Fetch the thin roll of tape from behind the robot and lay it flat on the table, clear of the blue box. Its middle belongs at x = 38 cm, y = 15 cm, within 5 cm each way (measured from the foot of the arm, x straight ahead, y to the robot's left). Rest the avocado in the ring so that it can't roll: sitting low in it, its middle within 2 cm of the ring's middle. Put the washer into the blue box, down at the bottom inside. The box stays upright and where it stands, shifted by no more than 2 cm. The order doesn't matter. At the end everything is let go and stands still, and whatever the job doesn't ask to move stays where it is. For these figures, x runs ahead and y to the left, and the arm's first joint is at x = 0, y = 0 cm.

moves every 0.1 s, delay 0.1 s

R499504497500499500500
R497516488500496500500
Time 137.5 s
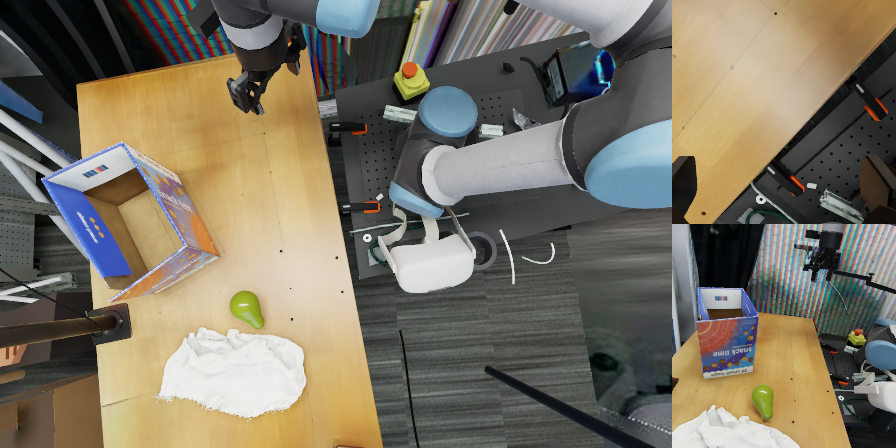C580 R477650333502600498563500578085

R495535475500491500500
R496555461500487500500
R502570448500483500500
R512581438500480500500
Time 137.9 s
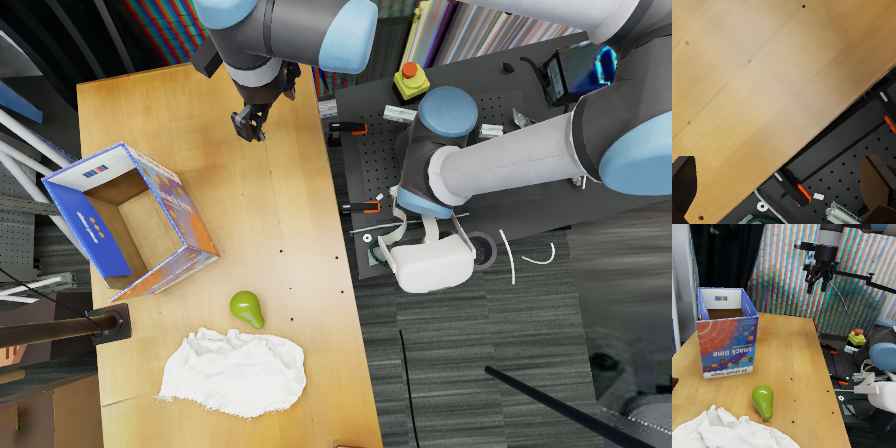C580 R475663324501600499553500585085

R526588432501478500500
R541592431501477500500
R555591435501476500500
R567585444500477500500
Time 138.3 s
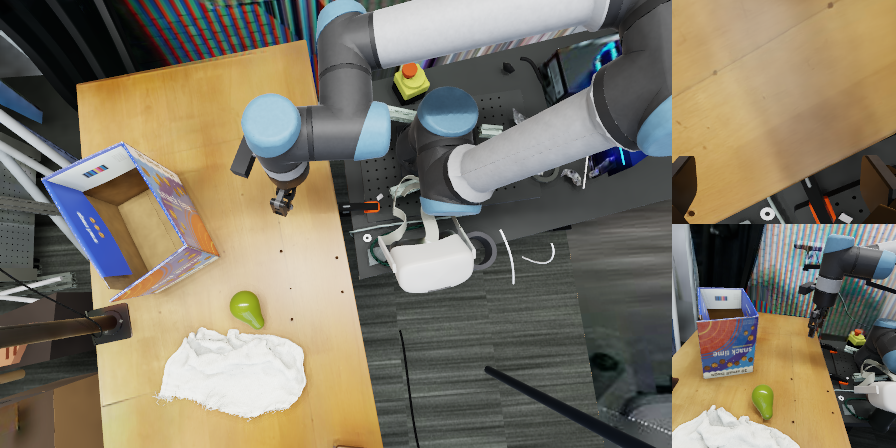C580 R483693300500600500528500596085

R573576456500478500500
R574565469500481500500
R567553480500483499500
R555540490501488499500
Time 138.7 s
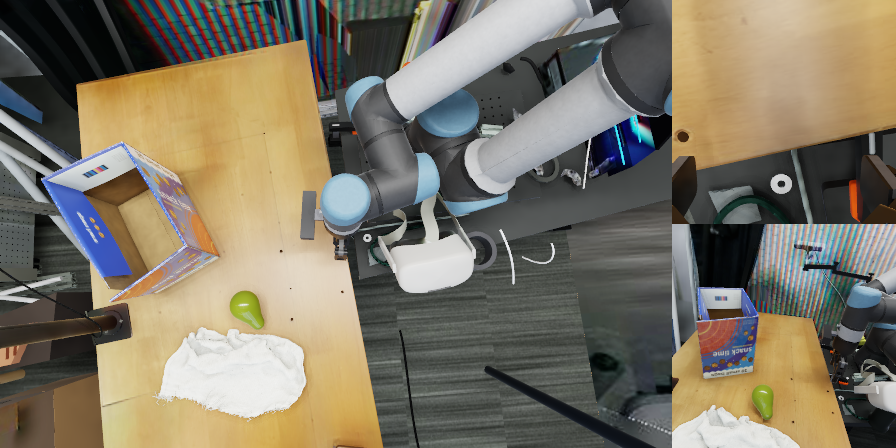C580 R507719284499600500502500600085

R536525496501492499500
R518512500501497500500
R507504501
R504503501
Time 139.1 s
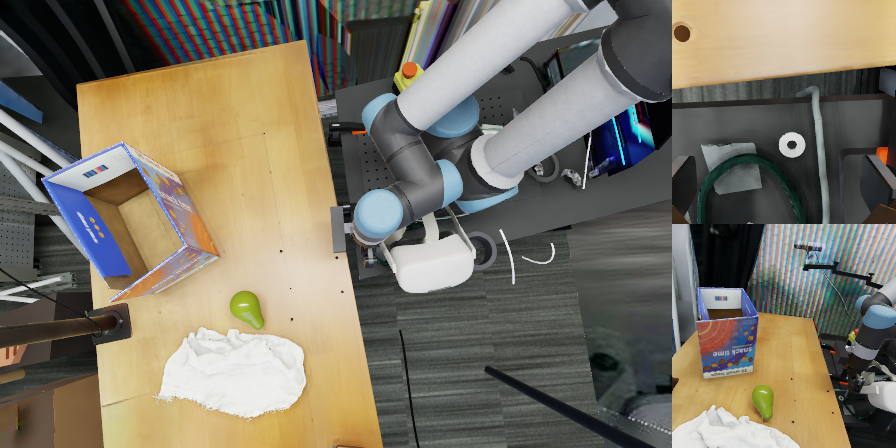C580 R518727281499600500493500600085

R503503501
R503502502
R503502502
R502501501
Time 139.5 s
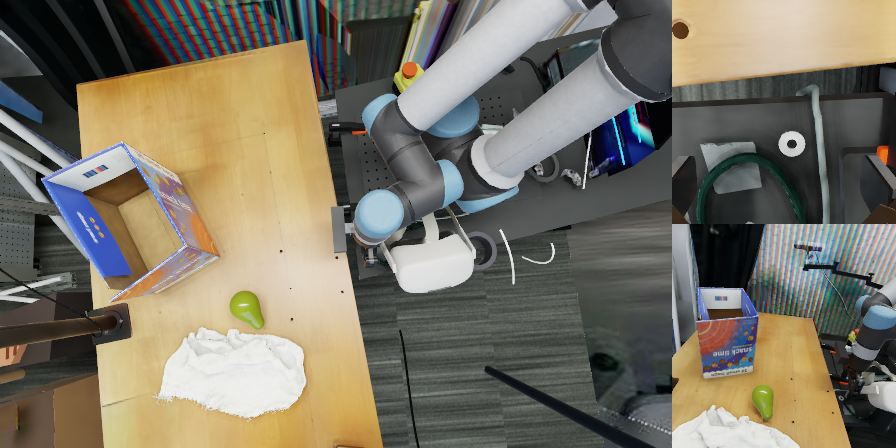C580 R519727282499600500493500600085

hold
hold
hold
R501501500500500499460
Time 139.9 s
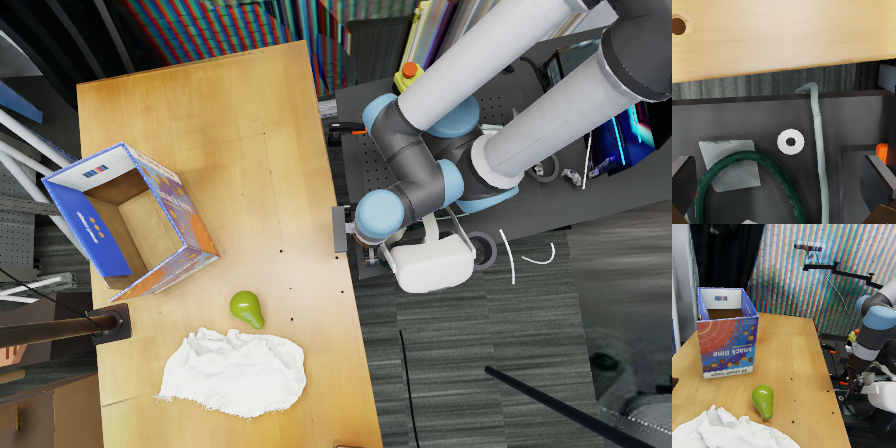C580 R519727282499600500493500600085

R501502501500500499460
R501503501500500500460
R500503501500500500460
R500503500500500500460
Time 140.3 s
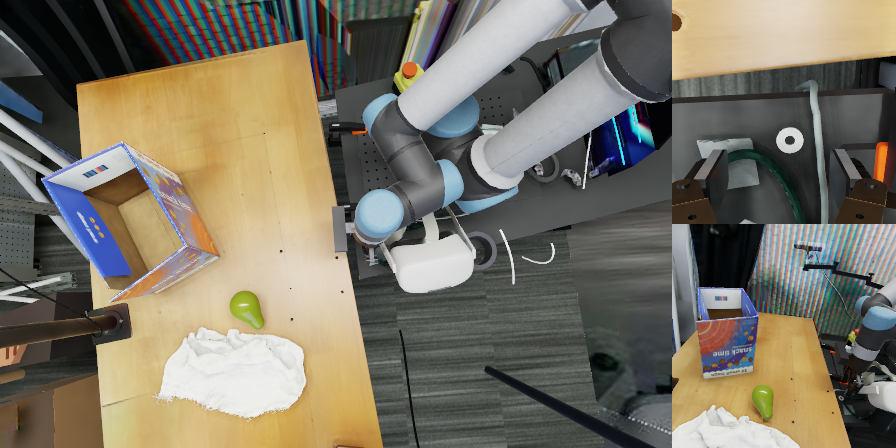C580 R519728282500600500493500600049

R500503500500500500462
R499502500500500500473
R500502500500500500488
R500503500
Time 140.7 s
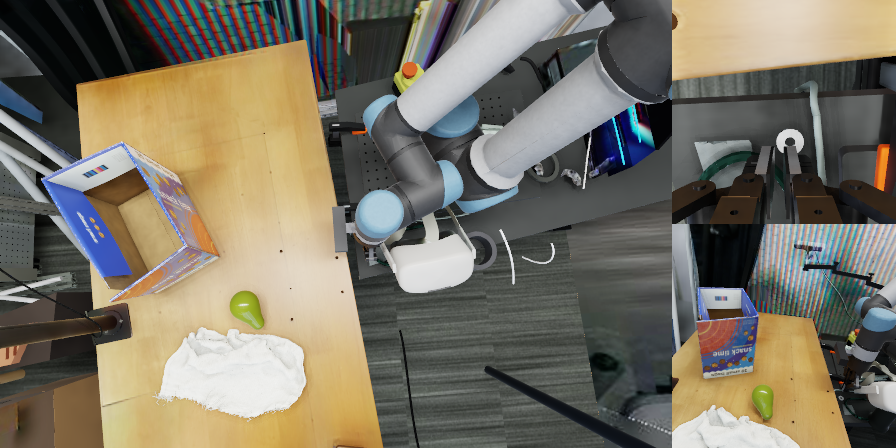C580 R519729282500600500493500600007

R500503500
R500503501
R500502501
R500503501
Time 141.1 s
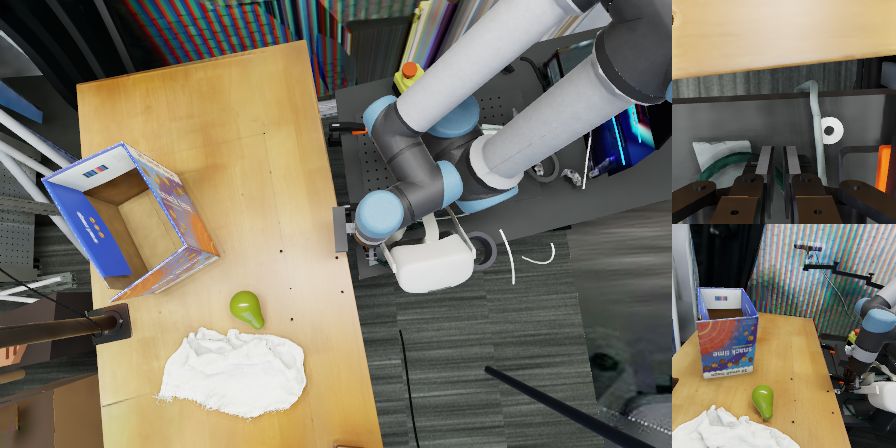C580 R519730282500600500493500600007

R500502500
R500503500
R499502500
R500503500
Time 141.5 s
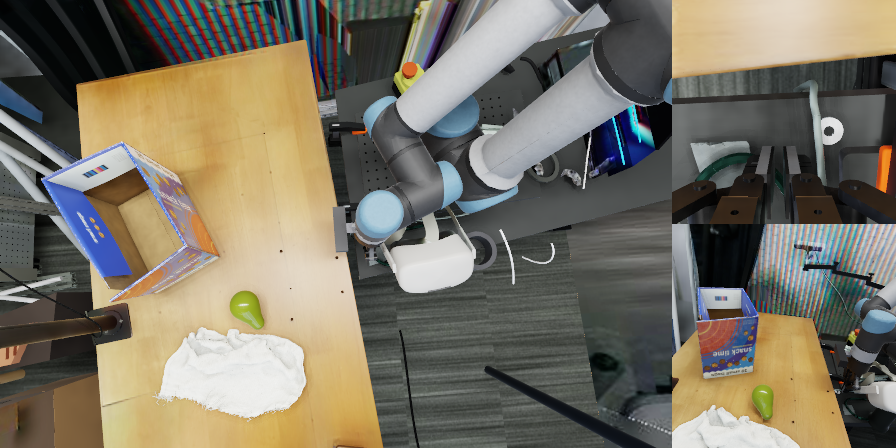C580 R519731282500600500493500600007

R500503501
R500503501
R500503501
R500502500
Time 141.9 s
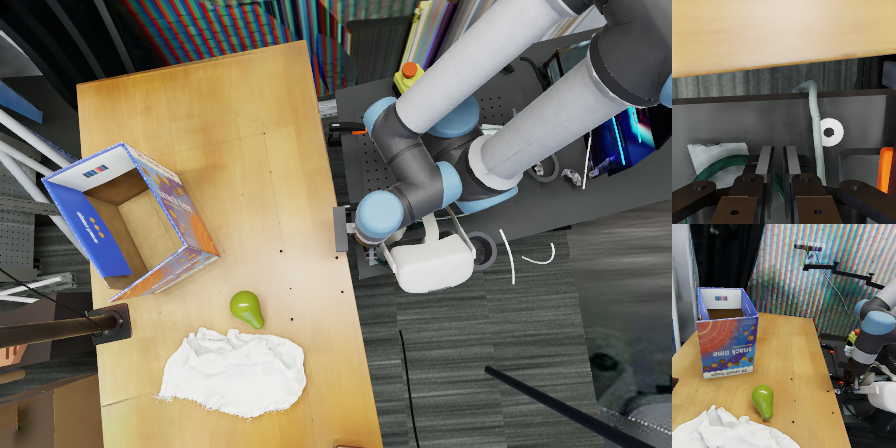C580 R520732282500600500493500600007

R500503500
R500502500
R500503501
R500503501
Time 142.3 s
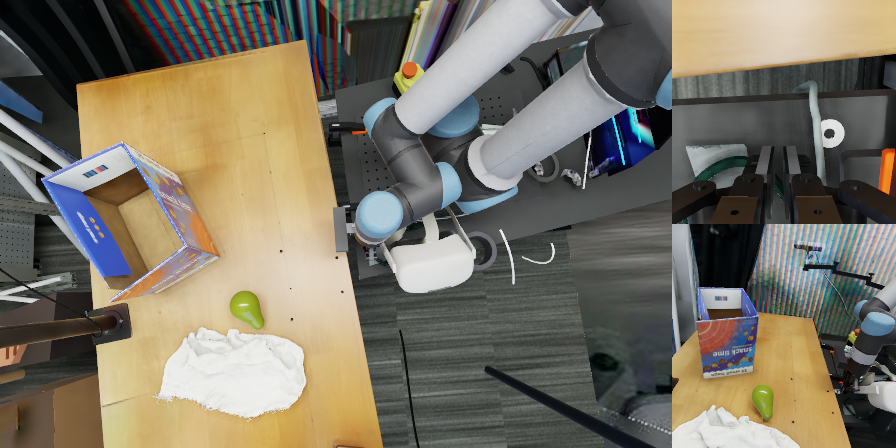C580 R520732282500600500493500600007

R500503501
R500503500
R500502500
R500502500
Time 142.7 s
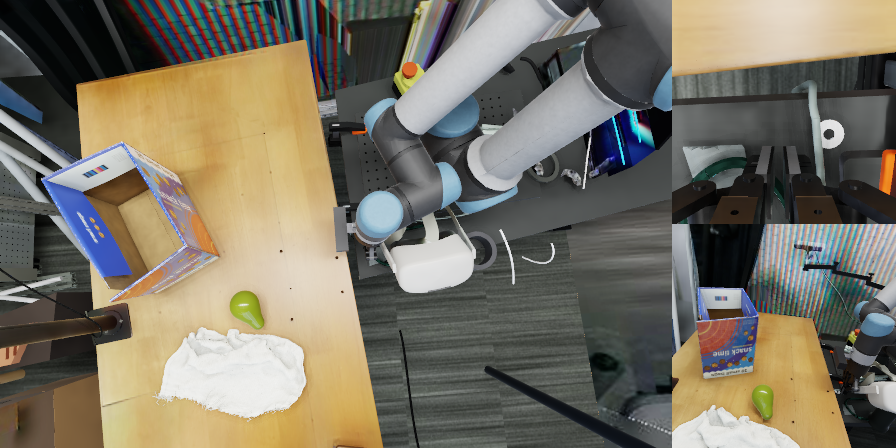C580 R520733283500600500493500600007

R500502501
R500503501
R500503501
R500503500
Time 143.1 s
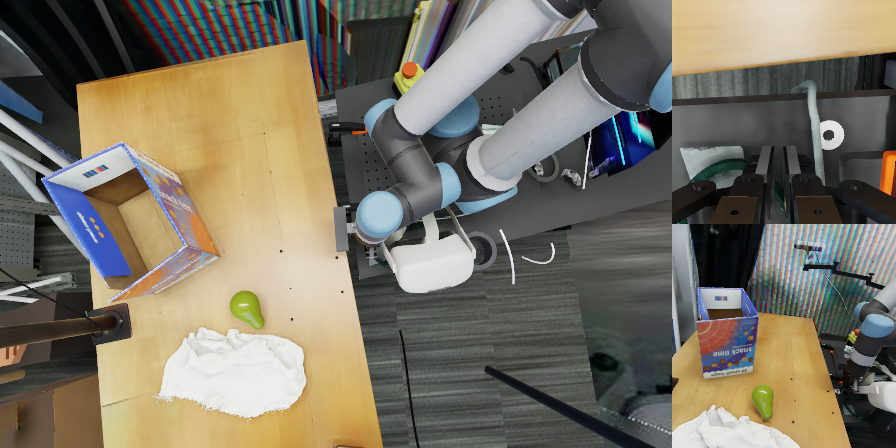C580 R520734283500600500493500600007

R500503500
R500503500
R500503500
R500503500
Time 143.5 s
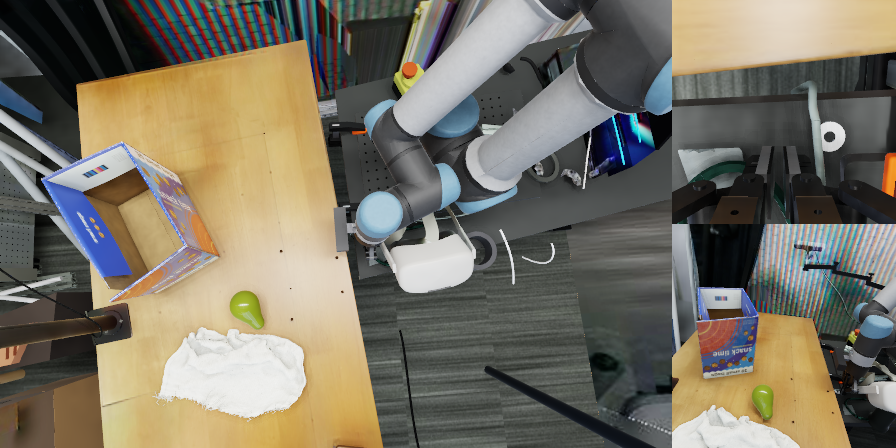C580 R520735283500600500493500600007

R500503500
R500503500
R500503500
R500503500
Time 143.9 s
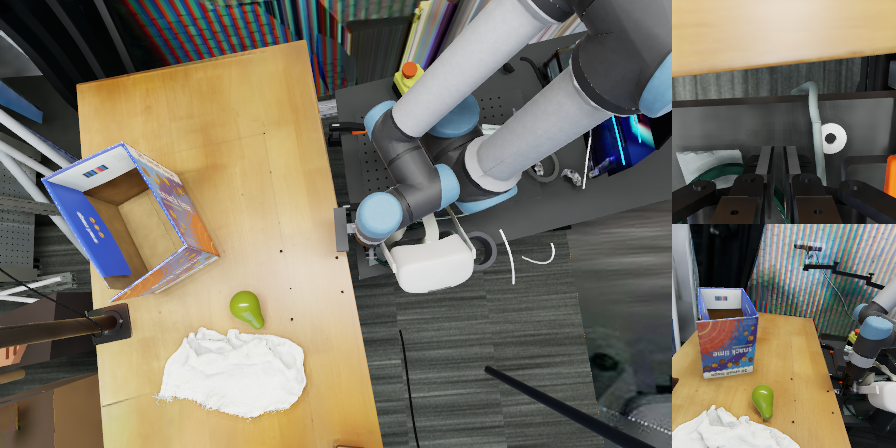C580 R520736283500600500493500600007

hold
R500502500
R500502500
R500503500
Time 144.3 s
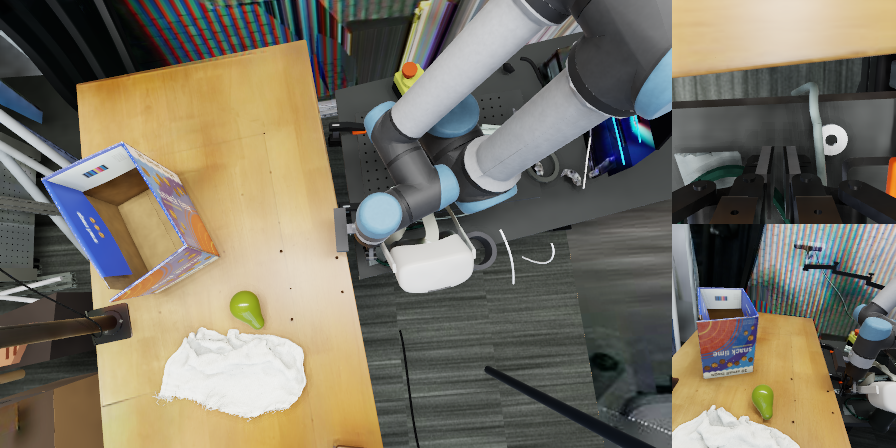C580 R520737283500600500493500600007

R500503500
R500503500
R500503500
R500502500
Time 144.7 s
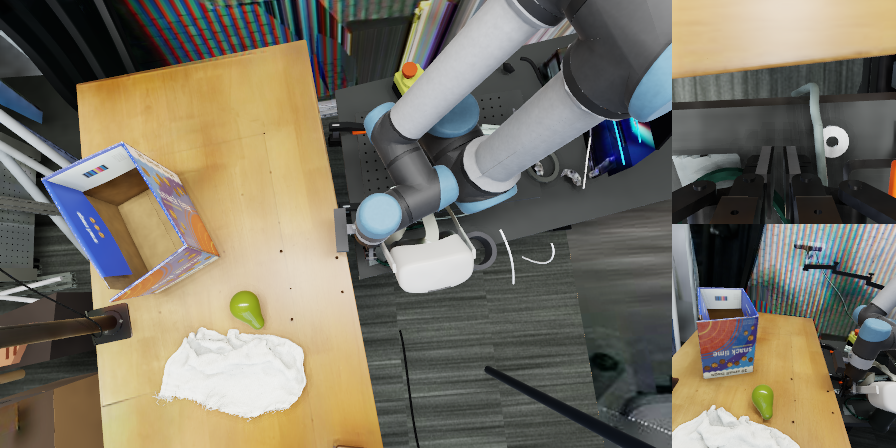C580 R520738283500600500493500600007

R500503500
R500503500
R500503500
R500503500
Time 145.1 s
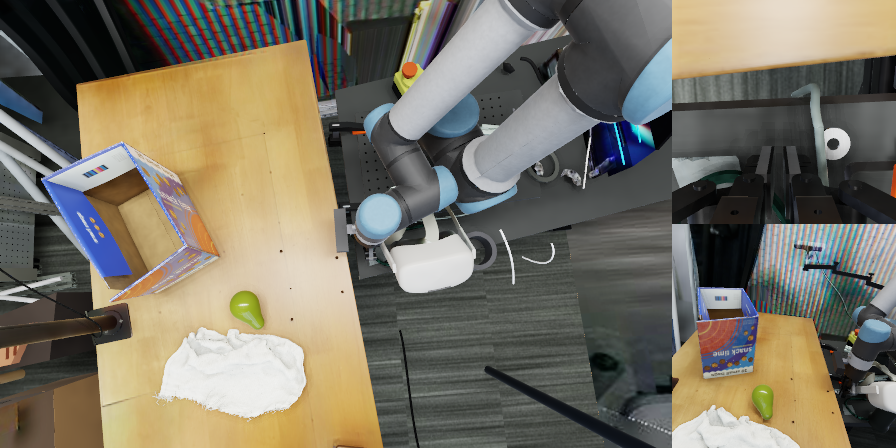C580 R520739283500600500493500600007

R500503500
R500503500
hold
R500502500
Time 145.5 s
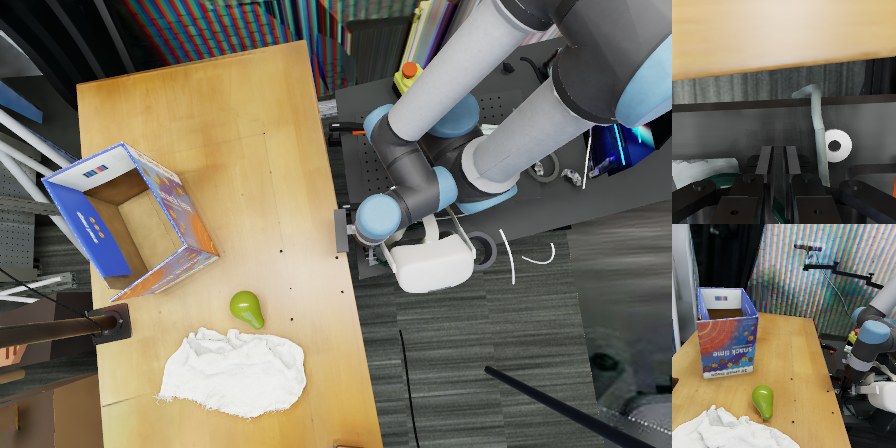C580 R520739283500600500493500600007

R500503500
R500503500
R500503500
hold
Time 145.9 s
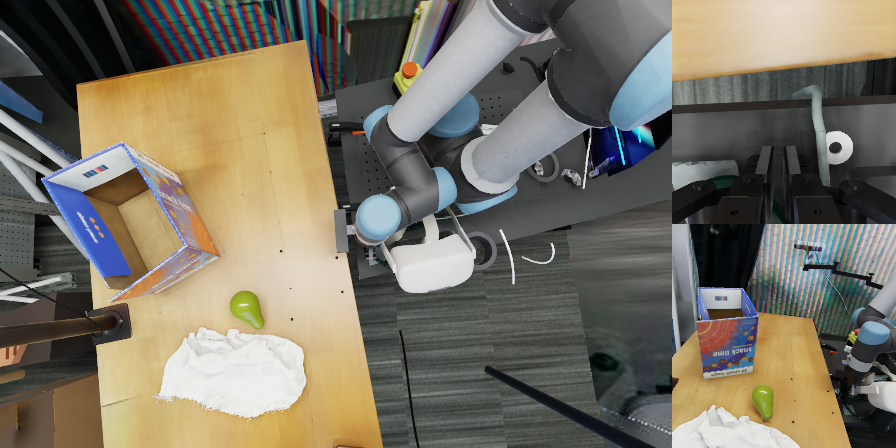C580 R520740283500600500493500600007

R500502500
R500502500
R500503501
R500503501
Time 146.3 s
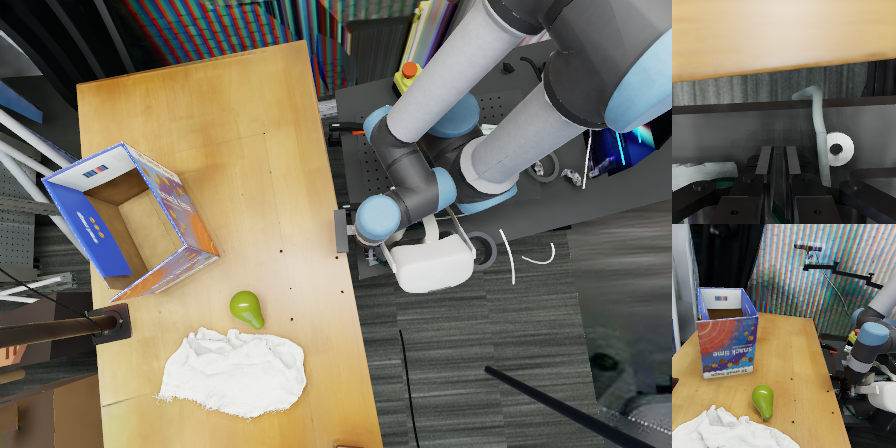C580 R520741283500600500493500600007

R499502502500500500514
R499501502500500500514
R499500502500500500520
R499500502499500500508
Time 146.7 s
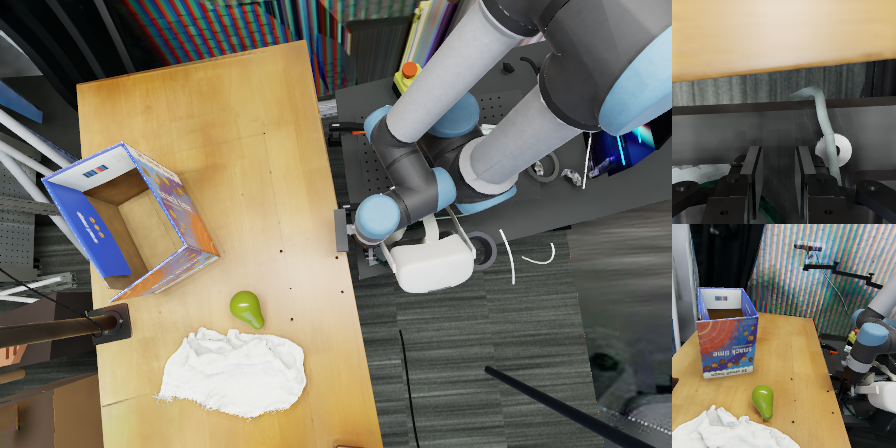C580 R520742284500600500493500600020

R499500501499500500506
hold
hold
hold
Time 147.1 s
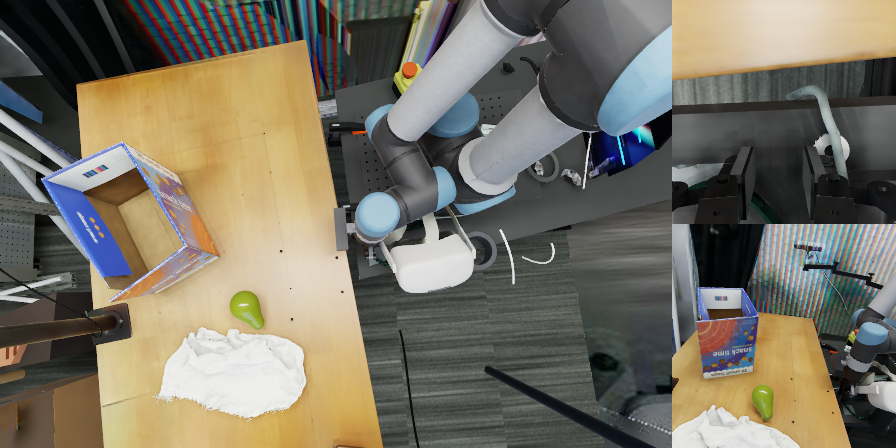C580 R520742284500600500493500600026

hold
R499494500
R499488500
R499483500
R498482500
R496484505
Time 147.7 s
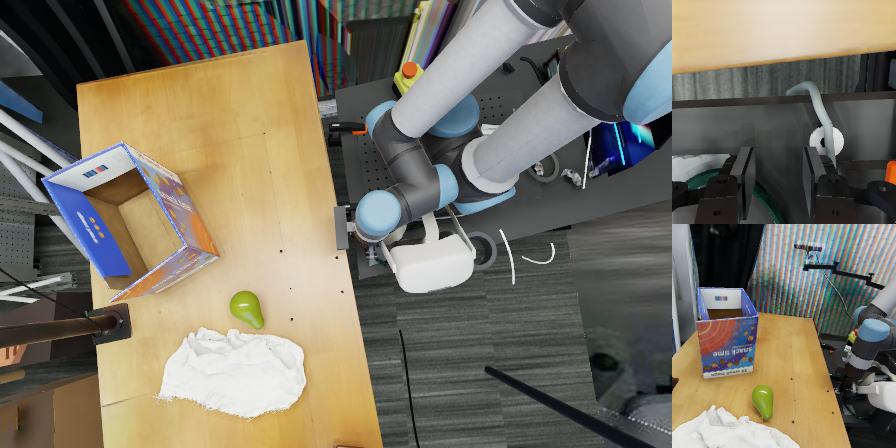C580 R520738284500600500493500600026

R494487509
R495492509500500501505
R497496505500500500505
R499499503500500500505
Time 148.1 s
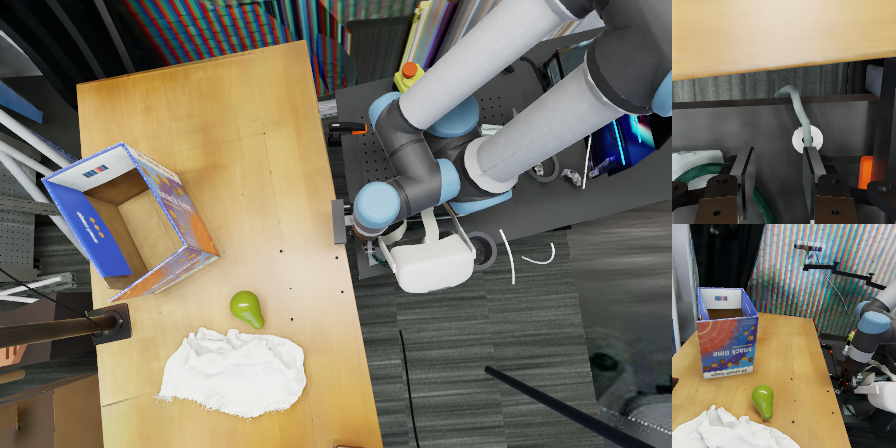C580 R519734287500600500493500600029

R499499503
R499499503
R499499503
R500499503
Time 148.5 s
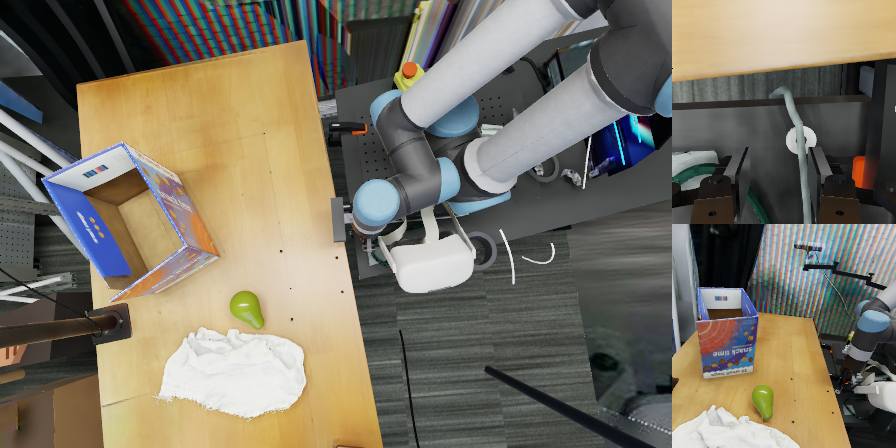C580 R518733288500600500493500600031

R500499502
R500499502
R500500503
R500500503
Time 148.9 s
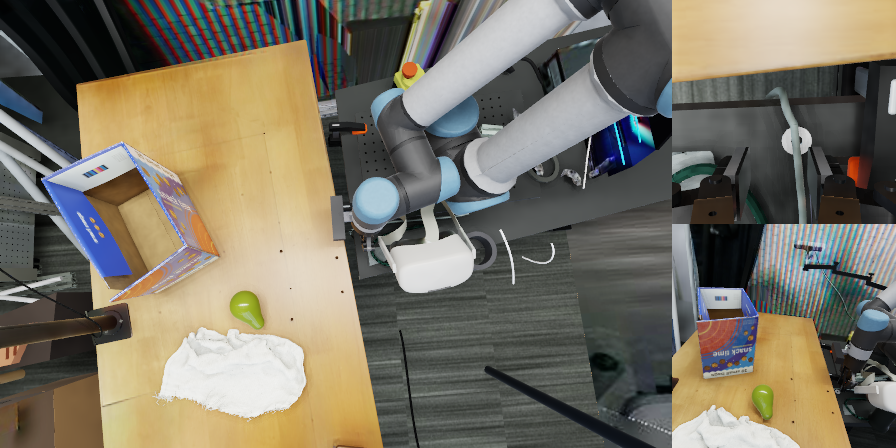C580 R518733288500600500493500600031

R500500503
R500499502
R500500502
hold
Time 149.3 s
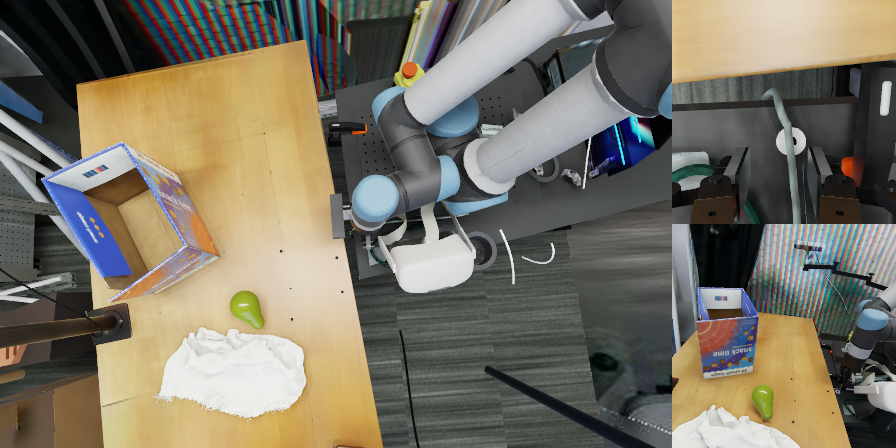C580 R518733289500600500493500600031

hold
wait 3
R500502500
R500503500
R500504500
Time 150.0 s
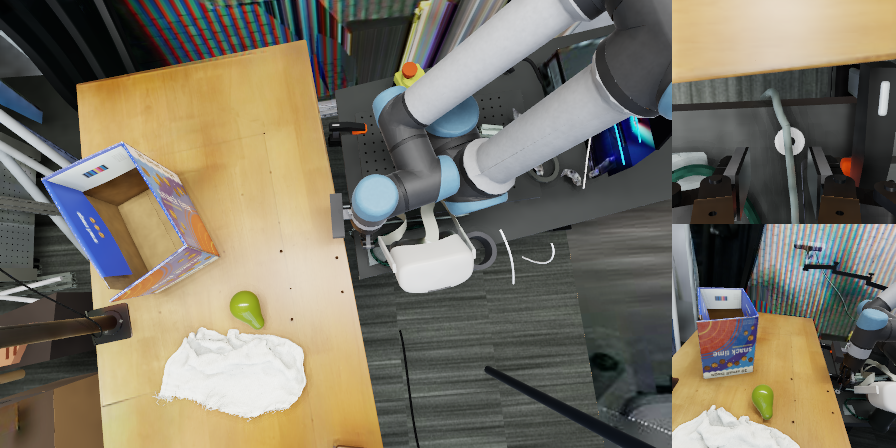C580 R518733289500600500493500600031

R500503500
R500503500
R500503501
R500503501
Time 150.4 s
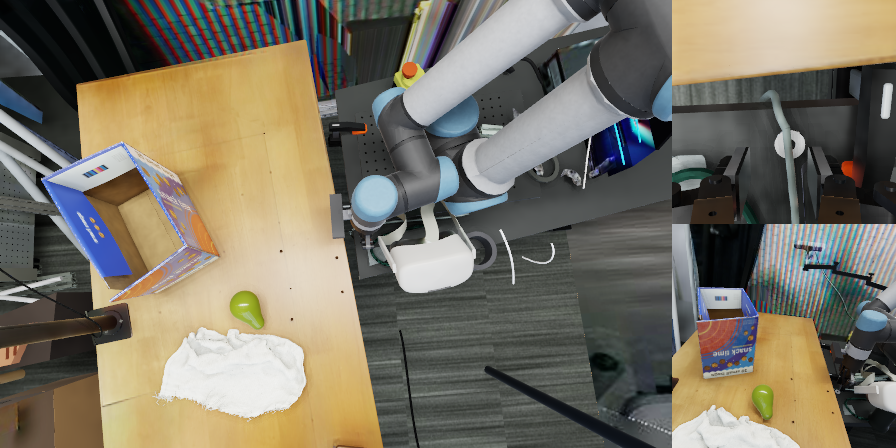C580 R518734289500600500493500600031

R500503500
R500503500
R500504500
R500504500
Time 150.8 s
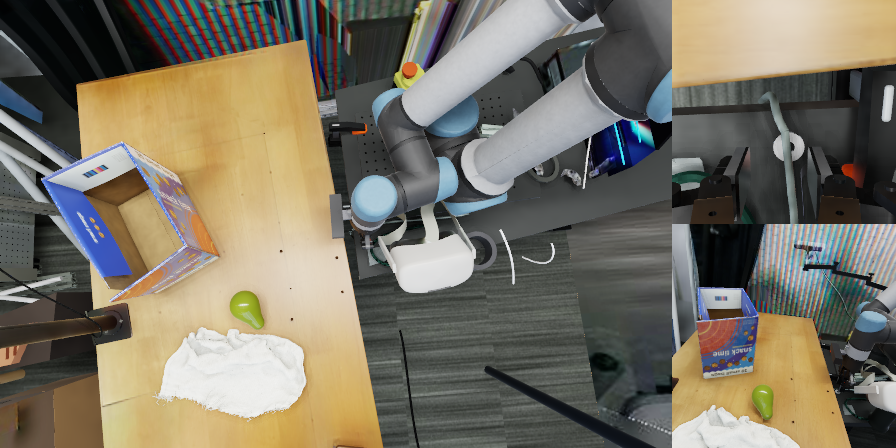C580 R518735290500600500493500600031

R500503500
R501502500
R501502500
R501503500
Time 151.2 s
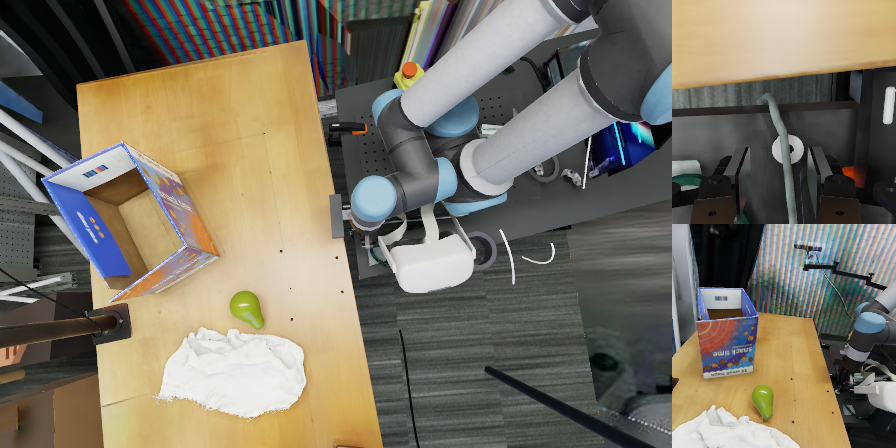C580 R518736290500600500493500600031

R500503500
R500503500
R500503500
R501503500
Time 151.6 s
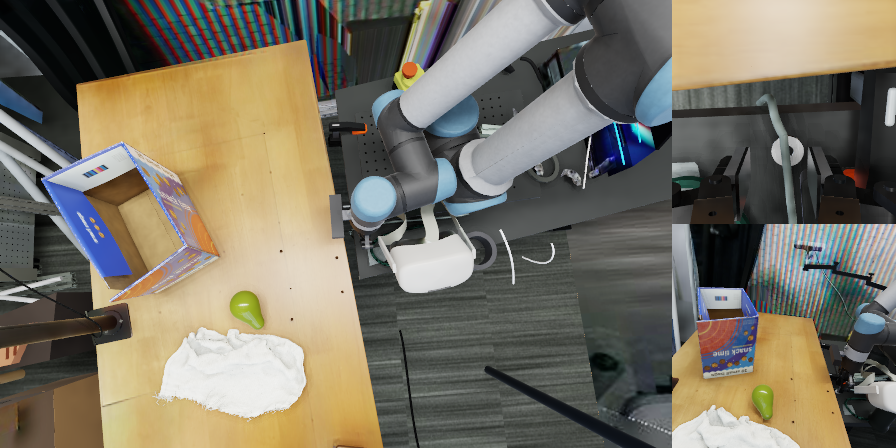C580 R518737290500600500493500600031

R500503500
R500503500
R500504500
R501504500
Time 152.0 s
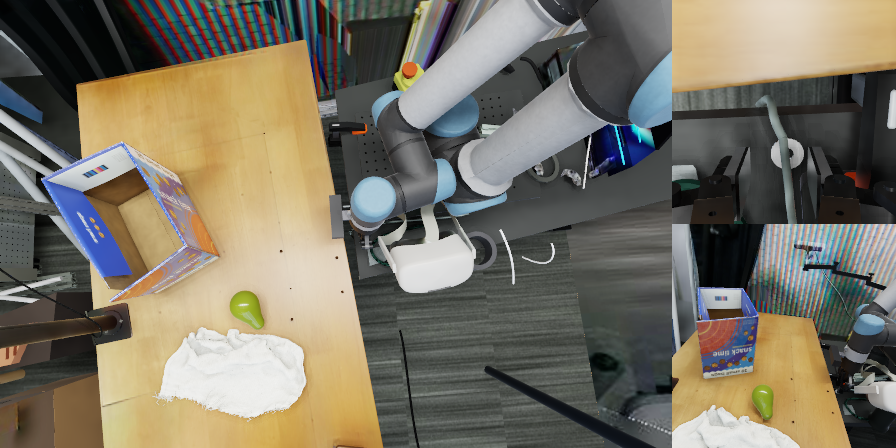C580 R518738290500600500493500600031

R500504500
R500503500
hold
R501502500
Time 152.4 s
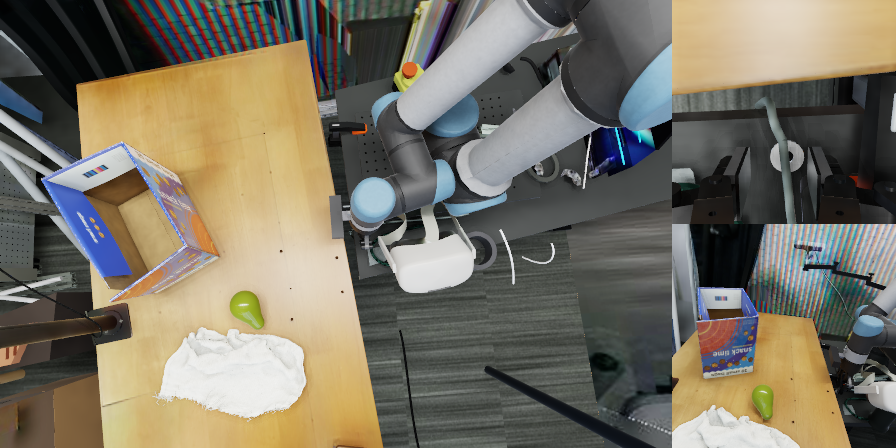C580 R518739290500600500493500600031

R501502500
R501503500
R500503500
R500504500
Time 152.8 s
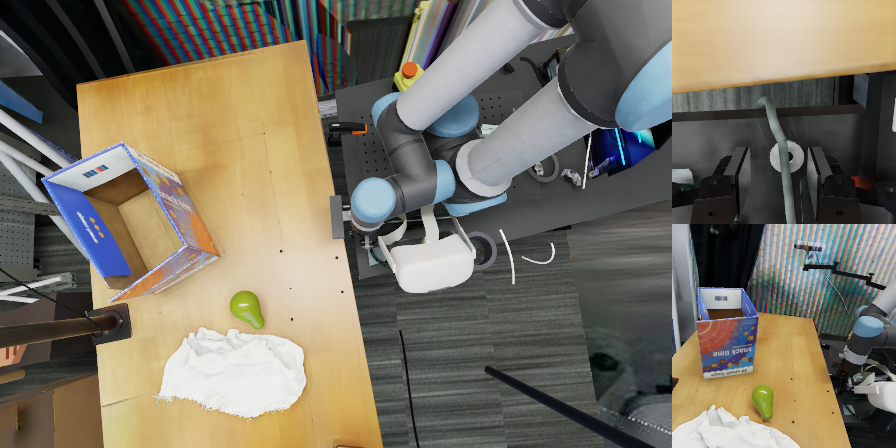C580 R518740290500600500493500600031

R500503500
R500503500
R500503500
R500503500
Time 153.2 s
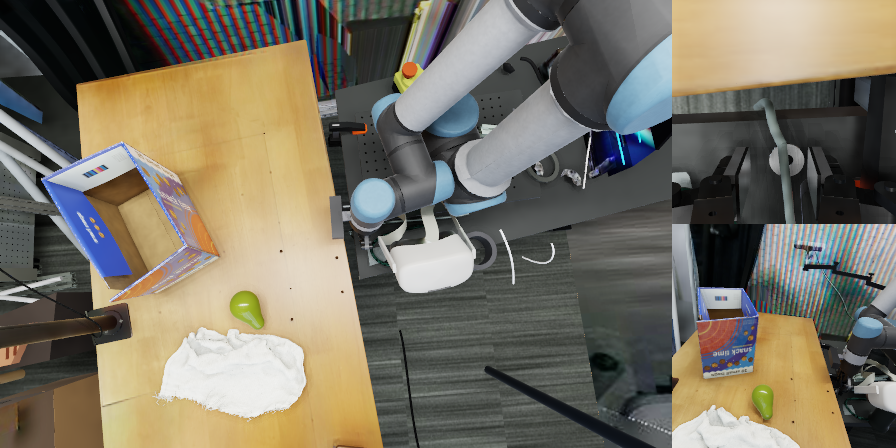C580 R518741290500600500493500600031

R501502500
R500502500
R500503500
R500503500
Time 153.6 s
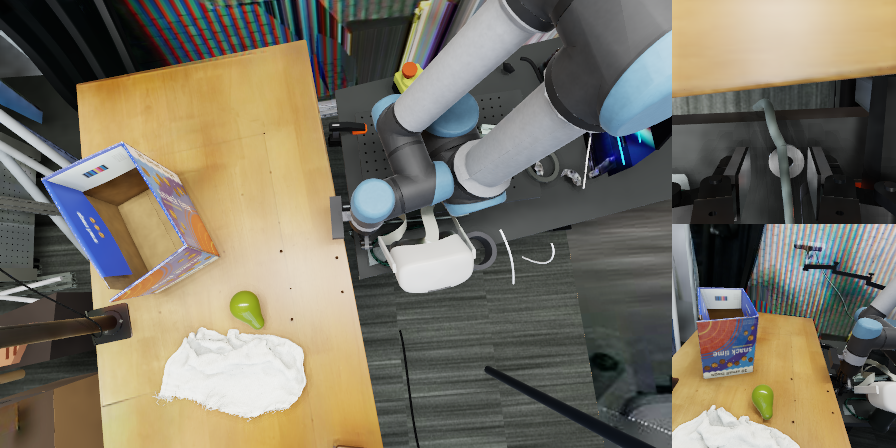C580 R518741290500600500493500600031

R501502500
hold
hold
hold
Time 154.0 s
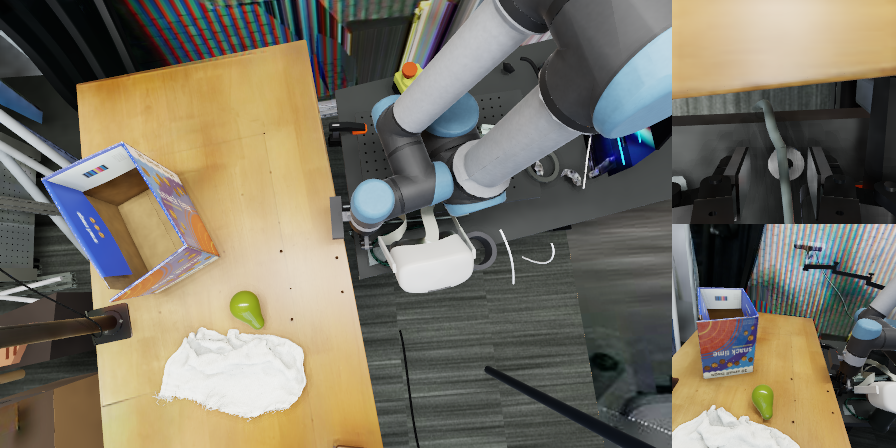C580 R518742290500600500493500600031

R500502500
R500502500
R500500500
R500500500
hold
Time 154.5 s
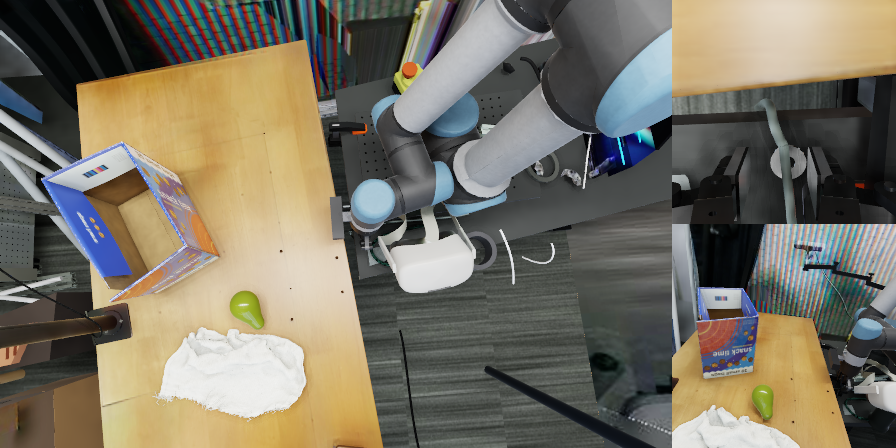C580 R518742290500600500493500600031

hold
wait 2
R499499499500497500500
R499499498500493500500
R498498498500490500500
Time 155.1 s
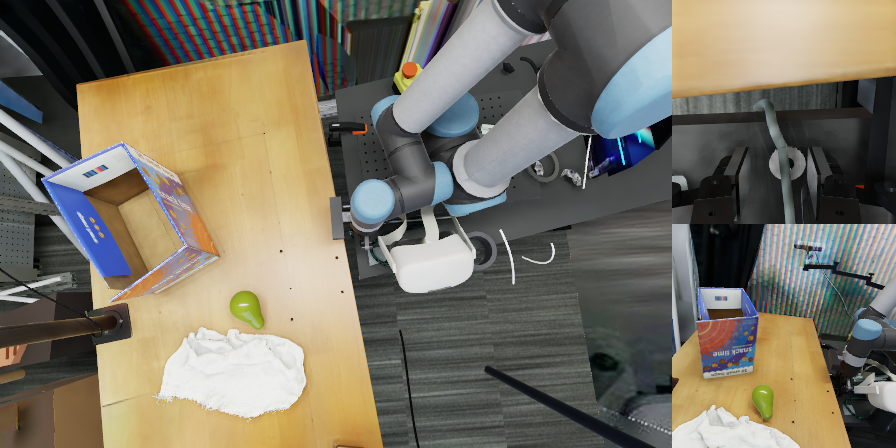C580 R518742290500600500491500600031

R498498498500491501500
R498498498500491501500
R497499498500490501500
R497499498500488500500
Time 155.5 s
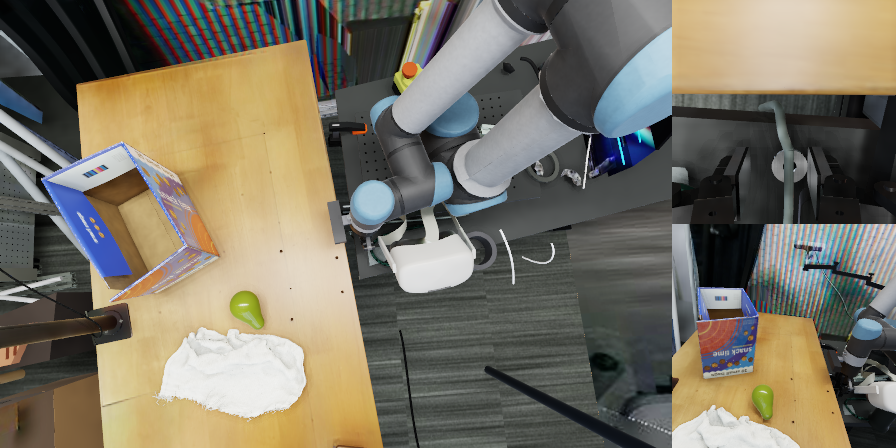C580 R517742289500600500478500598031

R497500498500489500500
R497500499500488500500
R497500499500487500500
R496499499500487500500
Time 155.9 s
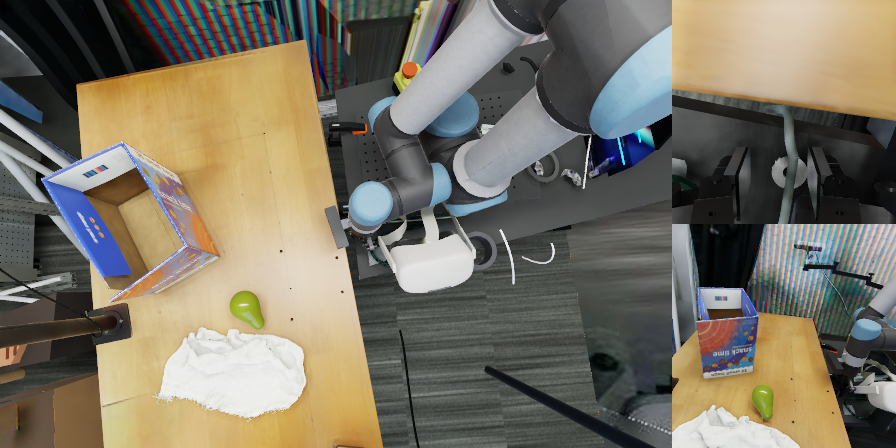C580 R517742289500600500466500594031

R497500499500489500500
R498502499500491500500
R498502500500494500500
hold
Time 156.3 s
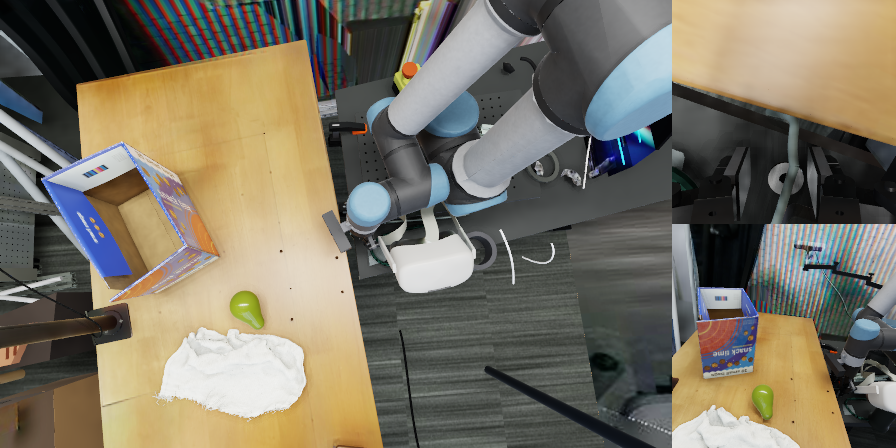C580 R516742289500600500453500588031

hold
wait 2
R500500499
R501501499
hold
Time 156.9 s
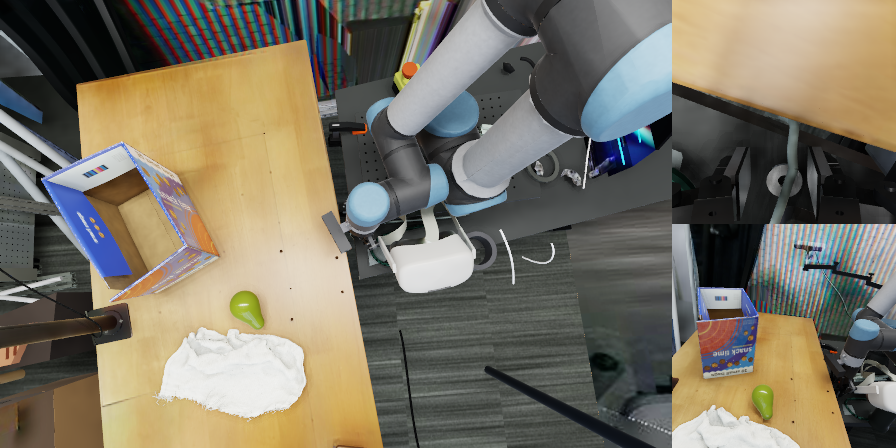C580 R516742289500600500453500588031

R500502500
hold
hold
hold
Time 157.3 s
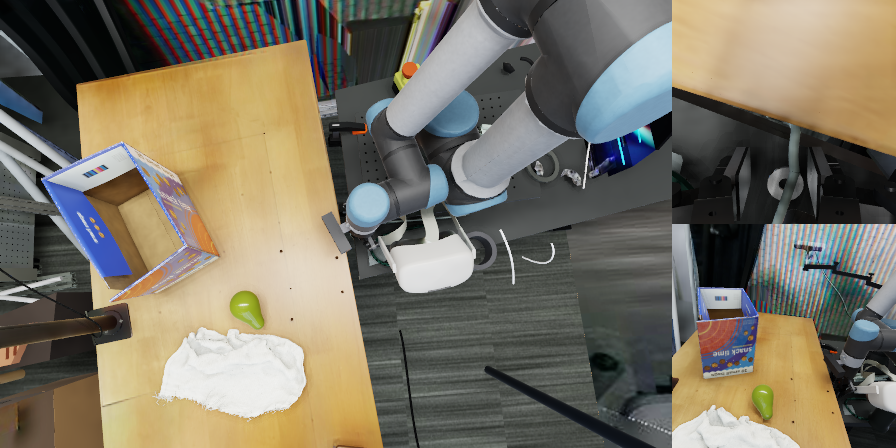C580 R516743289500600500453500588031

hold
hold
hold
R501501500
R501501500
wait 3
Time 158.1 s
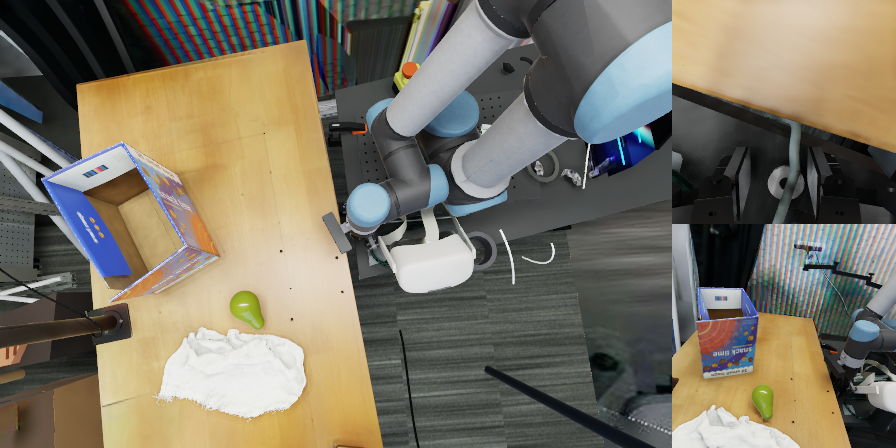C580 R516743289500600500453500588031

hold
R501500500500500500485
R501500500500500500485
R500500500500500500485
hold
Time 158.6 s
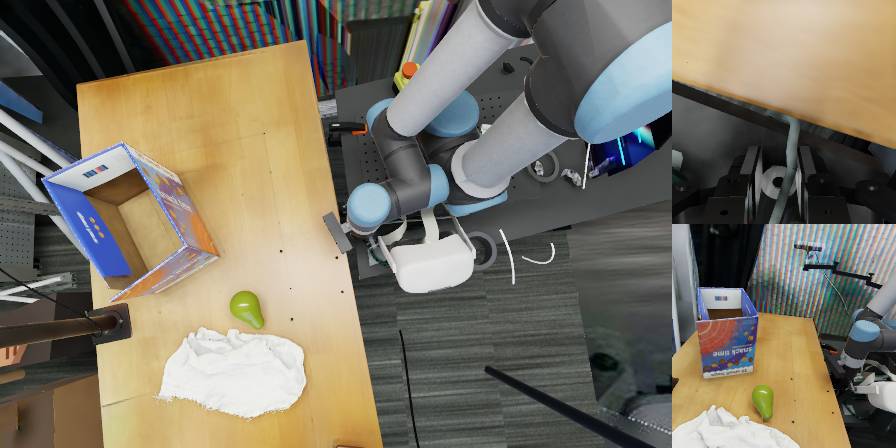C580 R516743289500600500453500588018

R499498500
hold
R500497500
hold
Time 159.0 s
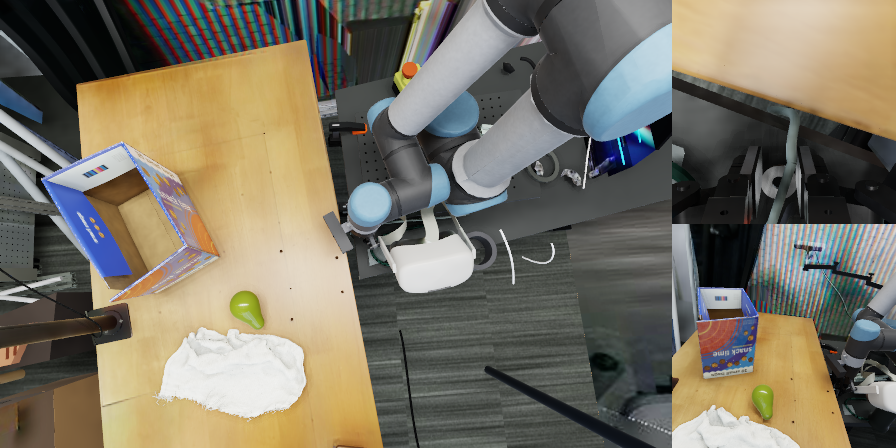C580 R517742289500600500453500588018

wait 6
R499499499500502501500
R499498498500503501500
R499498498500504501500
R500498498499504500500
